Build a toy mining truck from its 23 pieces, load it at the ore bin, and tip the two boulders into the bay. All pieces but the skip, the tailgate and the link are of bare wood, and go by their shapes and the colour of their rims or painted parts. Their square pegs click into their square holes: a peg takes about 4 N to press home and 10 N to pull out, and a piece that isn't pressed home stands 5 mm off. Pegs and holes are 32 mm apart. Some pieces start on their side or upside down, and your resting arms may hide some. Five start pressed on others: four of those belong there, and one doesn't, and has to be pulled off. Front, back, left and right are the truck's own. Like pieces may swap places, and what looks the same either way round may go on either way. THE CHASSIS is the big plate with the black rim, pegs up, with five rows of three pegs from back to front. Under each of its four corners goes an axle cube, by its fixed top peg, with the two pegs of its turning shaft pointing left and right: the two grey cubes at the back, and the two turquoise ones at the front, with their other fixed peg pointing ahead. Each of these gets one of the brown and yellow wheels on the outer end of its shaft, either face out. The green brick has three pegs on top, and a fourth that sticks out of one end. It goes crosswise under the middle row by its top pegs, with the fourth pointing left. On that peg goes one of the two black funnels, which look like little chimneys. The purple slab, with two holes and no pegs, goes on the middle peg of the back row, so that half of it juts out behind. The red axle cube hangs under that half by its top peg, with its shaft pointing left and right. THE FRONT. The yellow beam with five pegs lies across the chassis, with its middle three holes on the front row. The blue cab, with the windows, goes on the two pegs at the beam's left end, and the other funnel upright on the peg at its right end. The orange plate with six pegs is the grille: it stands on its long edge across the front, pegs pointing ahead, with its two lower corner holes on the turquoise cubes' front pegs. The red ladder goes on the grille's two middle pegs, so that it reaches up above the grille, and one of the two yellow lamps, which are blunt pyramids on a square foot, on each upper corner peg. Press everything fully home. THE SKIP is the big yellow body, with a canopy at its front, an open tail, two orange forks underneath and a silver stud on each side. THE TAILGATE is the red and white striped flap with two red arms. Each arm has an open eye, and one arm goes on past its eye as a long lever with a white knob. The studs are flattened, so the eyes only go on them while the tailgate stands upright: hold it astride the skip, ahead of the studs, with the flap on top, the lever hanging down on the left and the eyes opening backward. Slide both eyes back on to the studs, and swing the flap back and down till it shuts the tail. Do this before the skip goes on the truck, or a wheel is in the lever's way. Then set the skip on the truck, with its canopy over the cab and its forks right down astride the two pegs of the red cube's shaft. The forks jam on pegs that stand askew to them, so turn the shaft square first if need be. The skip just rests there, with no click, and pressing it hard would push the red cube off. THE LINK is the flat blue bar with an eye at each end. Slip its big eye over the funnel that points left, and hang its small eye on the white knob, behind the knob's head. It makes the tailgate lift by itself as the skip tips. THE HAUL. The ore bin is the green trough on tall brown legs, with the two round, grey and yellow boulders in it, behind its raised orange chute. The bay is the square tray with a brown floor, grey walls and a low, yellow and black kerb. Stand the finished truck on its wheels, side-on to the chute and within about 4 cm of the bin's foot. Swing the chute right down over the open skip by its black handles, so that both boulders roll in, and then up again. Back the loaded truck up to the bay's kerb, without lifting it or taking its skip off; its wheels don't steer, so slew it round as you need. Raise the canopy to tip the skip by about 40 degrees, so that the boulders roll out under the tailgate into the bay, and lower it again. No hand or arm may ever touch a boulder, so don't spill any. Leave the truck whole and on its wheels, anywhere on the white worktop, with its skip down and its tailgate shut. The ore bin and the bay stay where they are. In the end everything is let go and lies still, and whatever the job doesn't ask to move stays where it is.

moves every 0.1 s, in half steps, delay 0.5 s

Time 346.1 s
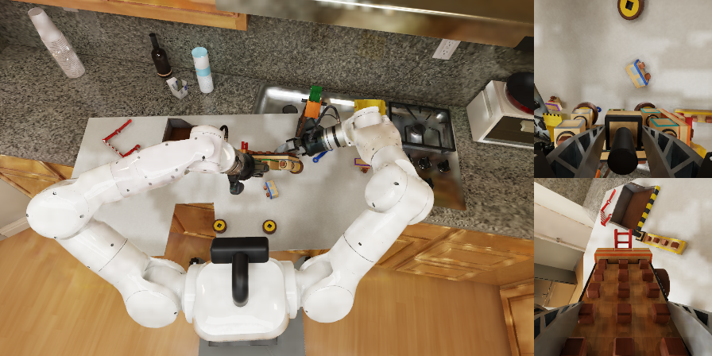C561 R513715393414551501547578540078e572645322 L495706372539586534408533522031e396647312

L501502503
hold
hold
hold
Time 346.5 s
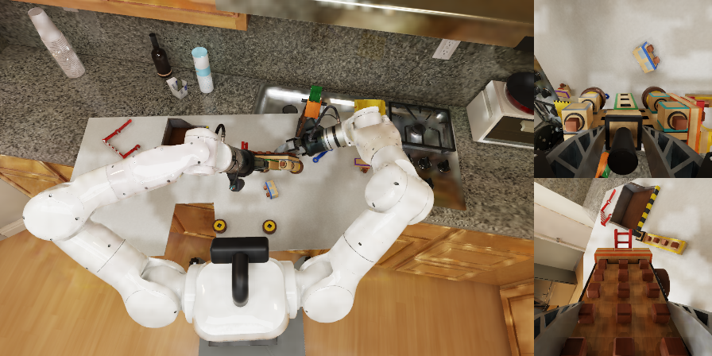C561 R513715393414551501547578540078e572645322 L497705376544580540411537526031e393650311

L501504507
L503506513501498498490
L504508515
L503508513499498497490
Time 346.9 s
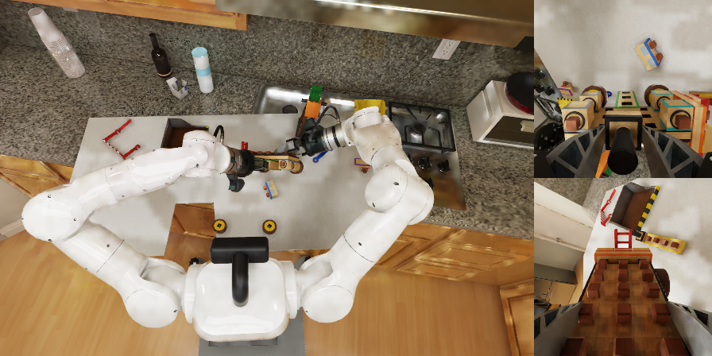C561 R513715393414551501547578540078e572645322 L497705377546579540412538527031e392651312

L503508513
L503508513
L503504508
hold
hold
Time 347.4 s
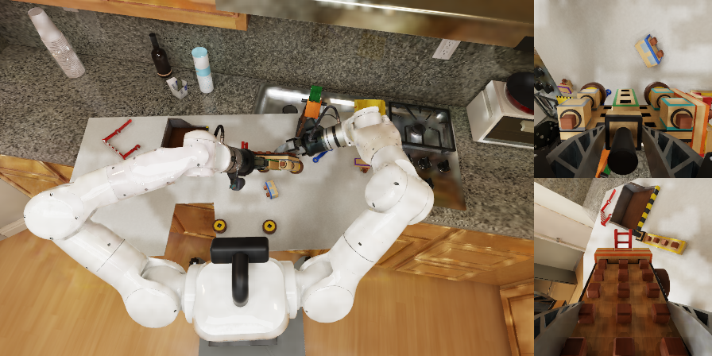C561 R513715393414551501547578540078e572645322 L498706379547578541412539527031e392652312

hold
L501502503501498498490
L501504503
L500506500
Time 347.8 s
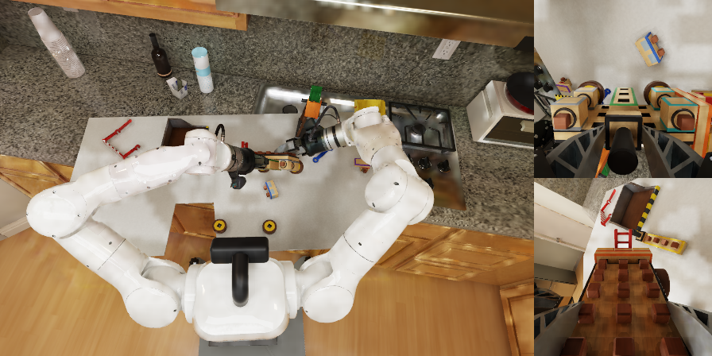C561 R513715393414551501547578540078e572645322 L498707380547578541412540526031e392652314

L502502501
hold
L500502500
hold
L503502499
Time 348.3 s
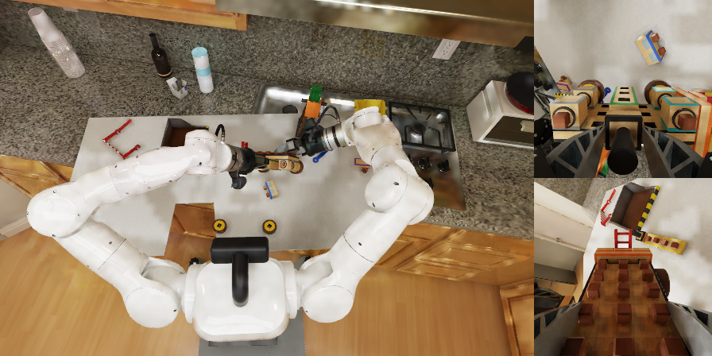C561 R513715393414551501547578540078e572645322 L498708381547578542412540525031e392652314

L502502501
L499502502
L498502499
L498504499
L501502498
hold
L504502504
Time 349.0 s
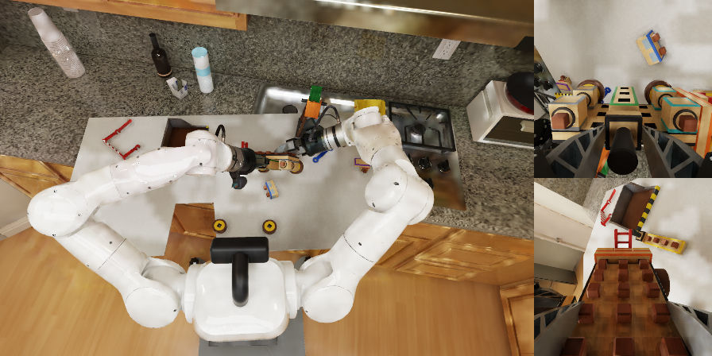C561 R513715393414551501547578540078e572645322 L498708381547578542412540525031e392653314

L507504508
L504504506
hold
hold
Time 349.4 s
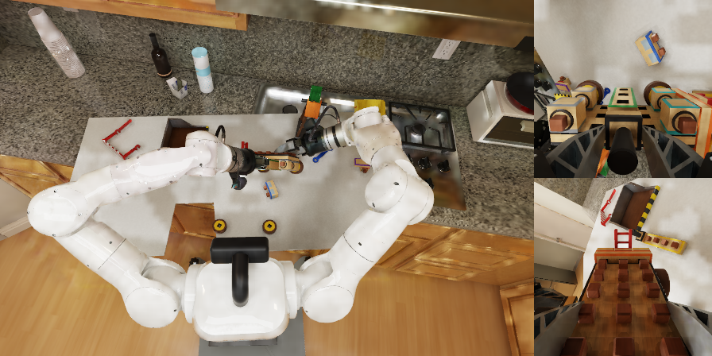C561 R513715393414551501547578540078e572645322 L498709381547578542412540525031e392653314

hold
R498498499 L501502503
R498496499 L503506504
R495492497501500503490 L503508504
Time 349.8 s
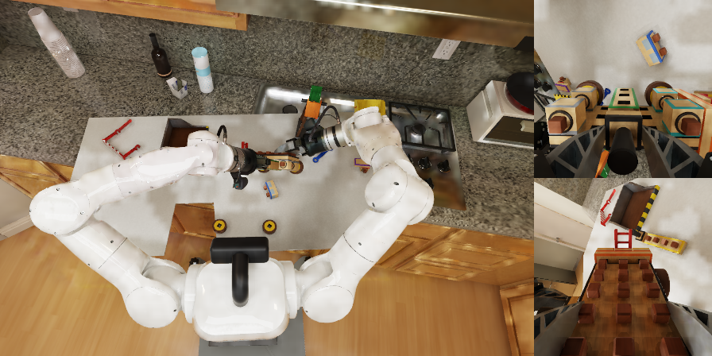C561 R513715393414551501547578540078e572645322 L499710381547578541412540525031e393653315

R493488496 L503510504
R488484496499498506490e514506494 L503510504
R488484496499498506490e516508495 L502510501
R488484496499498506490 L499508502
R487484496 L499508502
R490490497501500503490 L499504502
R494494499 L497502501
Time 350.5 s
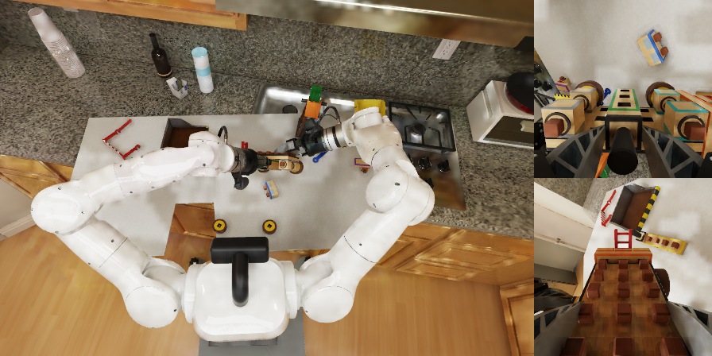C561 R513715392414551502547578540078e573645321 L500710382548577542412540526031e393653315

R494492499
R496496500500500500490 L499498502
R500500500 L499496502
L499496502
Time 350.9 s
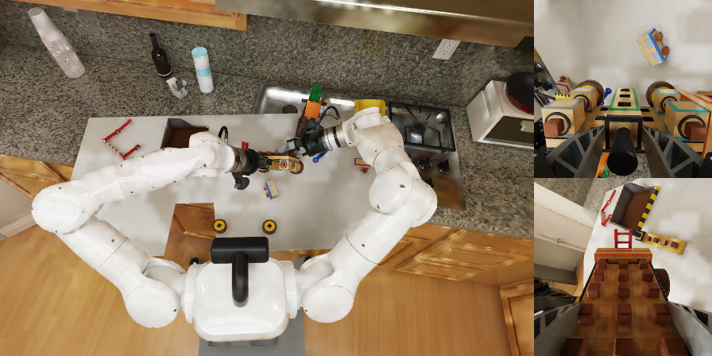C561 R514715392414551501547579540078e574646321 L500711382548577542412541526031e394653316

hold
hold
hold
L499498502500500500516
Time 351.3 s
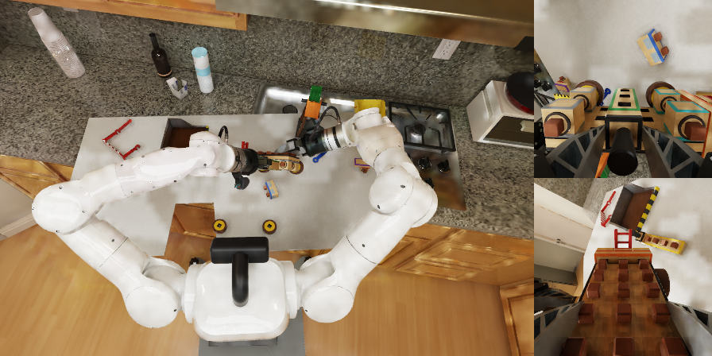C561 R513715393414551502547579540078e574646321 L500711382548577542412540525031e394653316

L499498502500500500516
L499498502501500498514
hold
hold
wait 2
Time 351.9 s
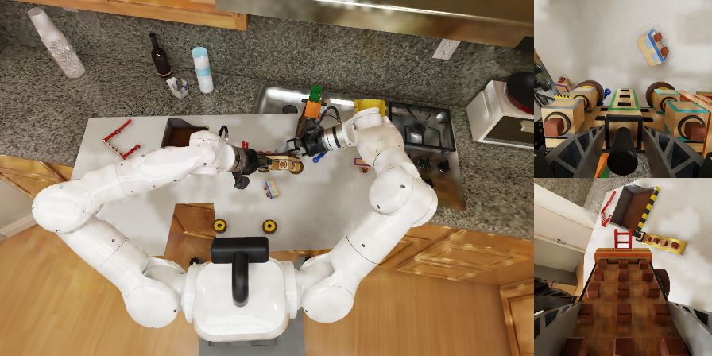C561 R513715392414550502547579540078e574646321 L500711382548578541412540525031e394653316

L478466480
L458432464
L471456455496498509500
L489506450488498516500
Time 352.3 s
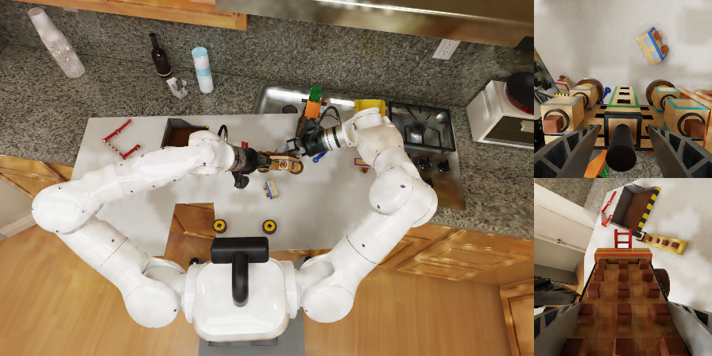C561 R513715392414550502547579540078e574646321 L500710382548577542412541525045e393653315

L504542455483498516531
L512556466484496514531
L516564468485496517518
L515566465485498517500
L515564465484498514500
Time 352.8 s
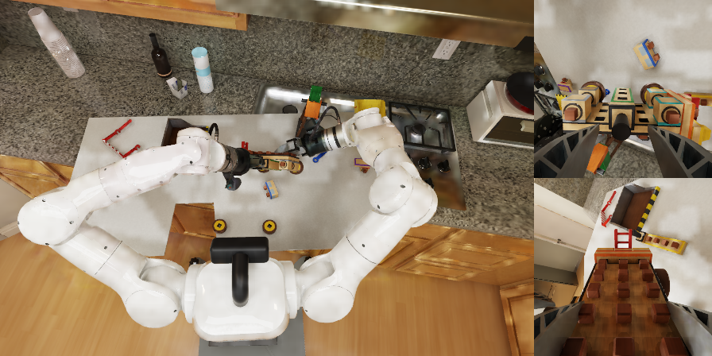C561 R513715392414550502547579540078e574646321 L494704375544581539411538523045e391651310

L514564467484496514500
L514564467485496517500
L514564467485496517500
L514564467484496514500
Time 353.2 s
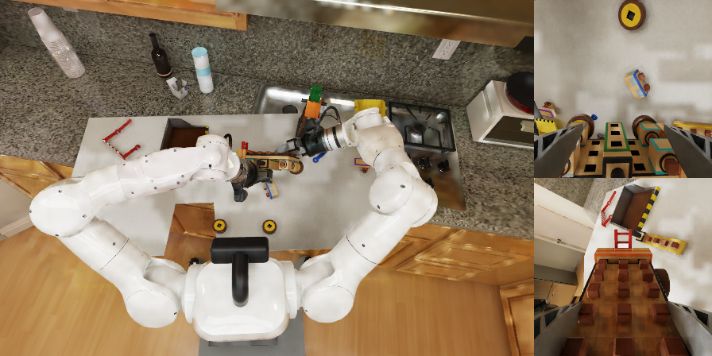C561 R513715392414550502547579540078e574646321 L497714367534589531406530517075e399646314

L513564469484496514500
L515562470486496515500
L514556471487496513500
L509536482491498509500
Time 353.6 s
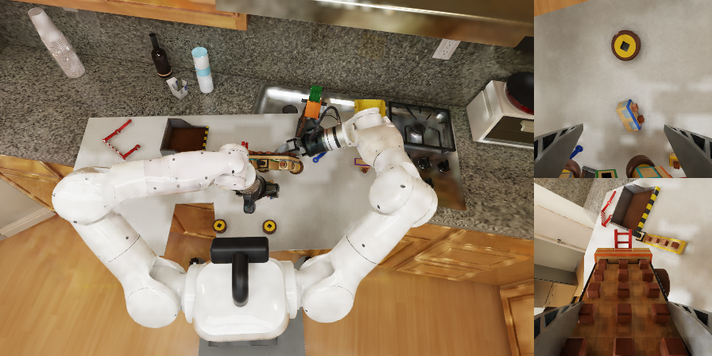C561 R513715392414550502547579540078e574646321 L500727360523595521403521512075e409644320

L506530487492498507500
L507528486492498507500
L507528486491498509500
L505522489494498508500
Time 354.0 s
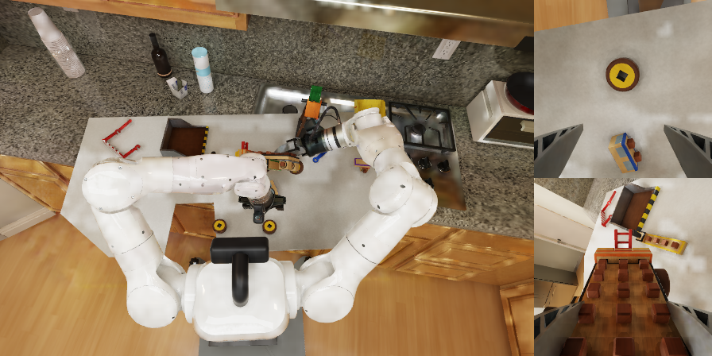C561 R513715392414550502547579540078e574646321 L503740353513599511401512507075e420644326

L506518492496498504500
L504516493496498504500
L504514493
L504514493496498503500
